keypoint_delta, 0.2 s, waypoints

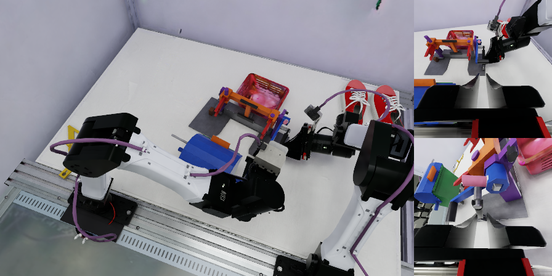R 235 752 431, -91 25 34, 42 62 66, 24. L 166 647 333, 51 18 84, 85 0 -52, 16. Camera 800, 1 85 53, 100 -1 0

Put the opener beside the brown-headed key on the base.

R499497499502500503498494498 L500500500496500502504500498
